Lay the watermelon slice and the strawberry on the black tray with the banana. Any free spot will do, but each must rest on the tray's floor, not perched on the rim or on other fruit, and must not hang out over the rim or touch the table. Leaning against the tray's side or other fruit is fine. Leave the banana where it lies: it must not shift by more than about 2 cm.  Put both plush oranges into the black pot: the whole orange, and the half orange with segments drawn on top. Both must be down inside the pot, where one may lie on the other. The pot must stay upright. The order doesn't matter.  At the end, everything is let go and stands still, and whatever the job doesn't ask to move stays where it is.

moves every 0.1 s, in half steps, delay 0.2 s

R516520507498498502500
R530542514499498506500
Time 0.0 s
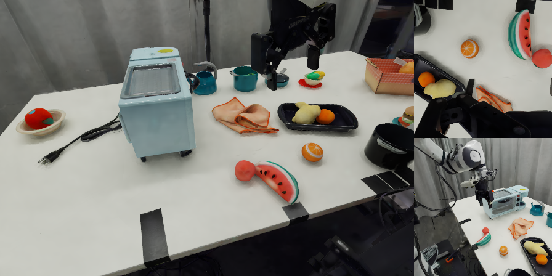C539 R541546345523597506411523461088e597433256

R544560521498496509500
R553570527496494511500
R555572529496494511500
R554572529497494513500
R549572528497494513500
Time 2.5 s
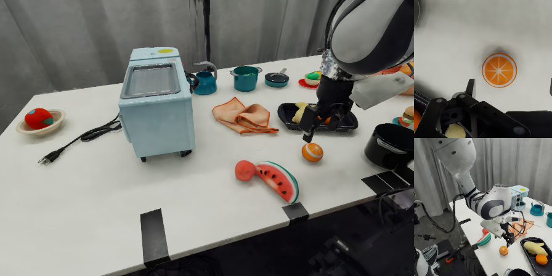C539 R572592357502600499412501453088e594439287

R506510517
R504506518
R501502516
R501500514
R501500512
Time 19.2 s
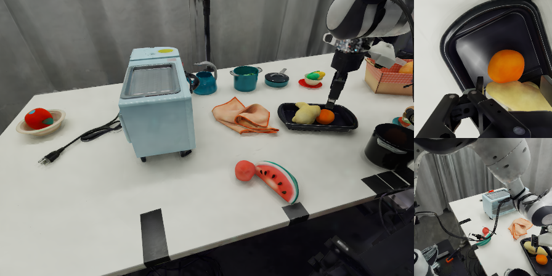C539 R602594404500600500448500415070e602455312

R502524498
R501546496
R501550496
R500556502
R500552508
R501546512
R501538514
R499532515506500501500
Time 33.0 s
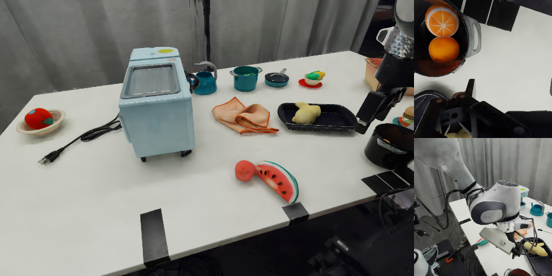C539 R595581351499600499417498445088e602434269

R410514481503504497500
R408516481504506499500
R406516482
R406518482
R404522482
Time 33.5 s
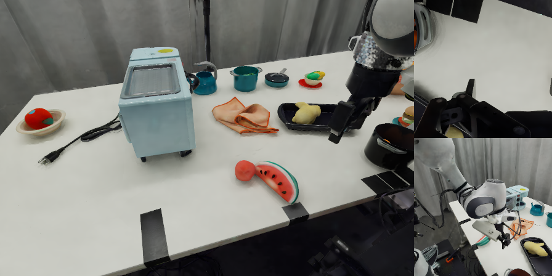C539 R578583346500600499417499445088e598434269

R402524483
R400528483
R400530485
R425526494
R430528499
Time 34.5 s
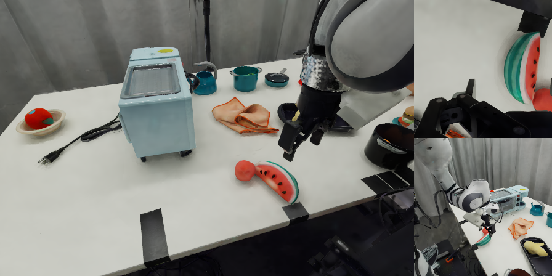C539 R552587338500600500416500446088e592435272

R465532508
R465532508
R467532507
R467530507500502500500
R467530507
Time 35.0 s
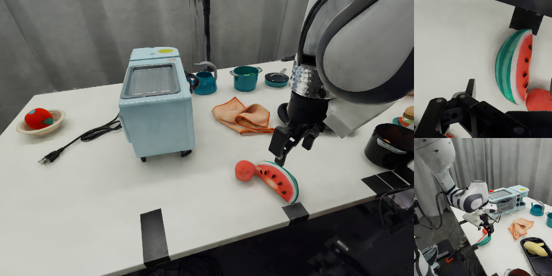C539 R548590337500600500416500446088e591437276

R469526507
R473522508
R477518509
R482516510
R482514510
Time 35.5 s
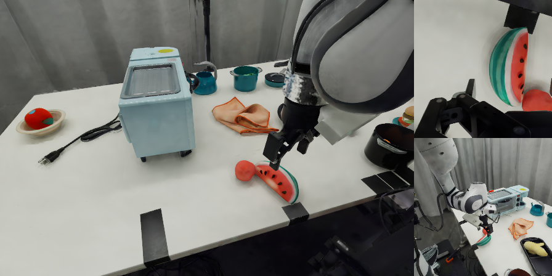C539 R545592336500600500415500447088e589438279

R485514507
R489512506
R495508505
hold
R502498502
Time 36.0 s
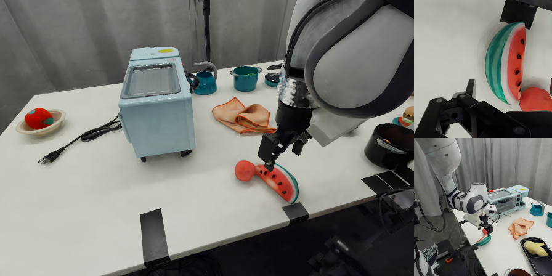C539 R543594337500600500415500447088e588439282

R504496501
R504494499
R504494499
R503494497
R503494497
R503494497
R504494499
R503496497
R503496497
R505498495
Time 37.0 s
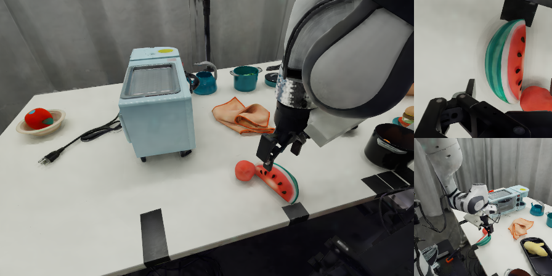C539 R543594338500600500415500447088e588439283

R503500495
R503500497
hold
hold
hold
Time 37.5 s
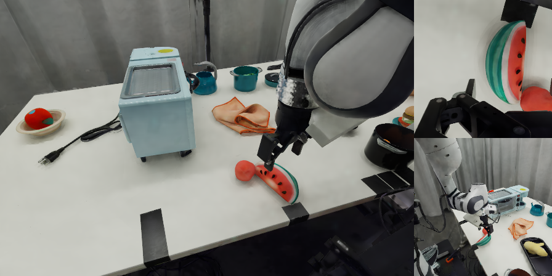C539 R543594337500600500415500447088e588439283

hold
R500526500
R502548500
R500552500
R496564499
R492564500
R490562500
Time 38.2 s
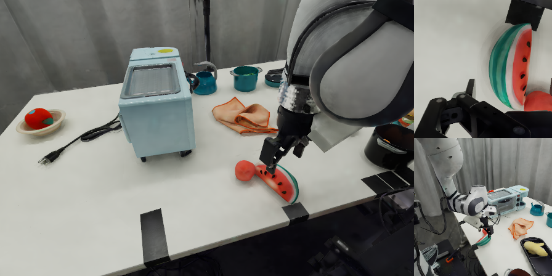C539 R545597337501600501416501446088e587440285

R486554503
R485548507
R486542509
R486538511
R486534509
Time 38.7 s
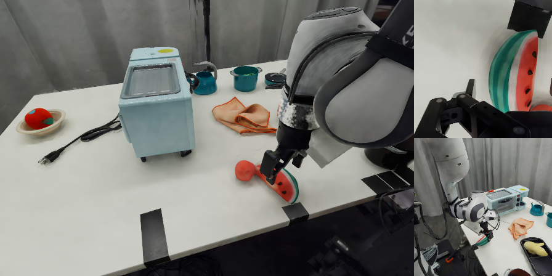C539 R545604336500600501416501446088e584443291

R488532509
R488532509
R488530509
R488530509
R488526509498502500460
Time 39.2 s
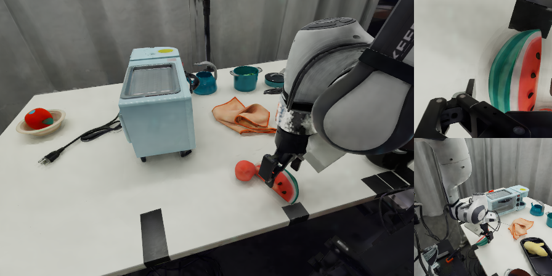C539 R545607336500600501416501446088e583445294

R488522509498502500460
R490520508498502500460
R489518506498502500460
R491518506498502500460
R491516504500502500460
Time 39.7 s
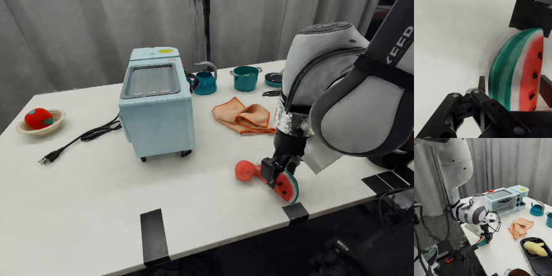C539 R545609336500600500416501446060e582446295

R494514501500502500460
R496512501498502500460
R496510501498500502460
R498510500
R498510498
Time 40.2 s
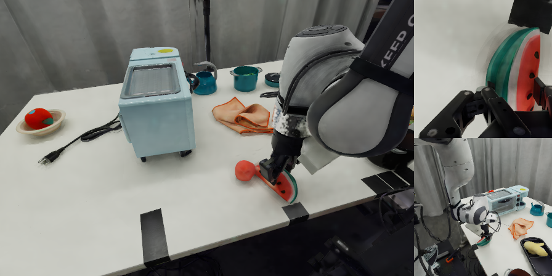C539 R544610337501600500415501447046e581447297

R498510498
R498510498
R498510498
R498510498
R498510498
R498510498
R498510498
R498510498
R498510498
R498510498
R498510498
R498510498
R498508498
R498508498
R498508498
R500486500
R502464502
R513446513
R527432523500500500490
R549426536
R561426544499500496490
R570434546
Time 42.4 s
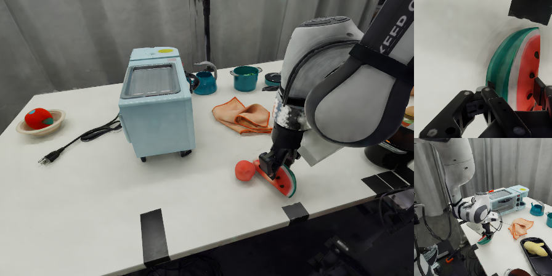C539 R544606340499600500414499449046e585446296

R570442548
R570452548498498498490
R568460549
R568464549
R566466551498498500490
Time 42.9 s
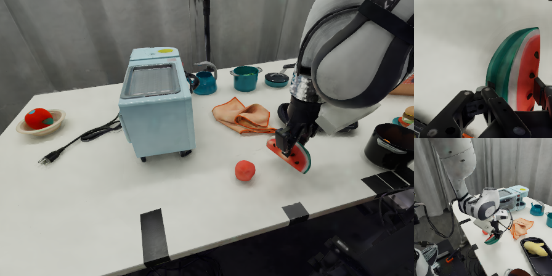C539 R555599352500600501413500451046e591442292

R567468553
R569468552496500499490
R567470553
R565472553
R563476556496498501490
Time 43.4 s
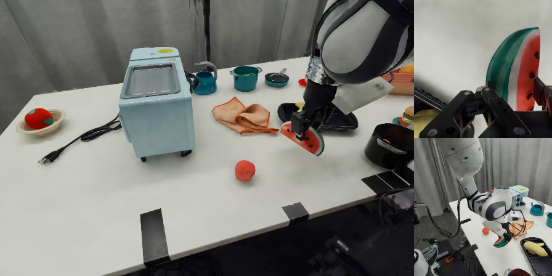C539 R568595363500600502412501452046e595442293

R561480556
R561482556495498503490
R559484557495498503490
R559484557495498503490
R558482557495498503490
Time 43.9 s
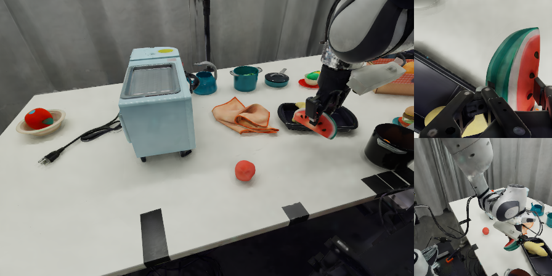C539 R580592375501600502411502454046e599443296

R558482557495498503490
R556482559495498505490
R556482559495498505490
R554482560495498505490
R554482560495498505490
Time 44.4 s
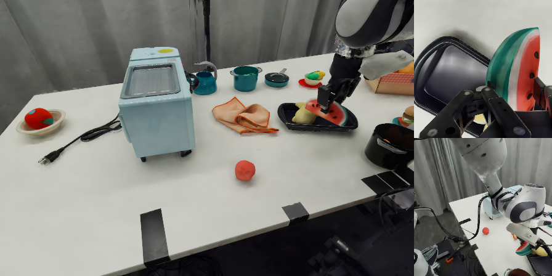C539 R593590386502600502411502455046e602446300

R552484558495498505490
R534486542495498505490
R529490537497498505490
R524490534497498505490
R521490530495496505490
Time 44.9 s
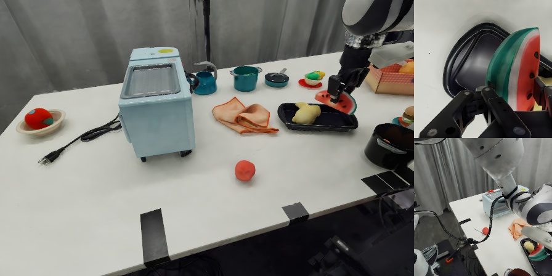C539 R604589397502600502410503457046e606449305

R518488525495496505490
R514492519495496507490
R510496516497496507490
R506500511497496507490
R504500509497496507490
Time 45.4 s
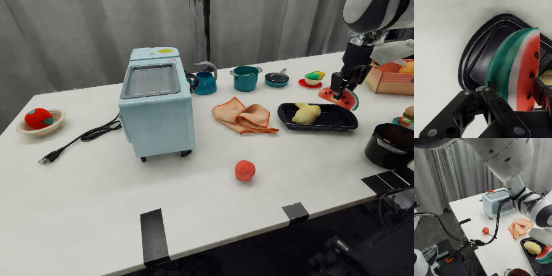C539 R609589403503600501409503458046e608452309

R504500509497496507490
R505498511497496507490
R505496511497496507490
R500492508497494507490
R497490503497494507490
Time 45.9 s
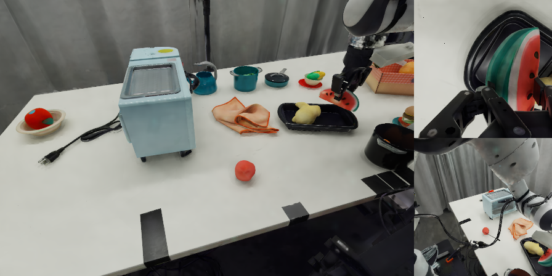C539 R611592405502600501409503459046e609454311

R494488499497494505490
R491486498497496505490
R491484496497496505490
R491484496497496505490
R493484495497496505490
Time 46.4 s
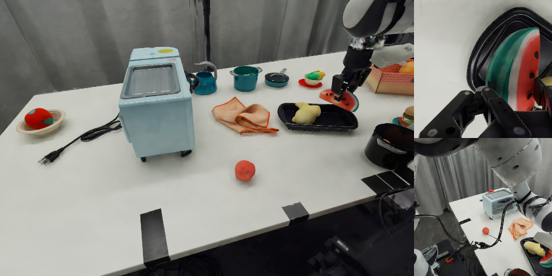C539 R612593406502600501409502458046e609455312

R493486495
R495488495
R497492495
R497494495
R499496494
